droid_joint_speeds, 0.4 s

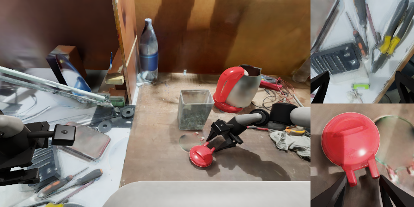R joints -44 65 -71 -96 8 -20 -55, 365 -163 18, -22 58 -78, 93 38 2, 45. L joints -106 111 -115 -134 -6 30 -68, 226 349 181, -1 5 -100, -97 -26 0, 89. Torso joints 640. Base. Camera 66 61 557, 70 0 -72, 0 -100 0

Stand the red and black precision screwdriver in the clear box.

[0.01, 0.00, 0.01, 0.00, 0.01, 0.00, -0.03, 1.00, 0.00, 0.00, 0.00, 0.00, 0.00, 0.00, 0.00, 0.00, 0.000, 0.000, 0.000, 0.000]
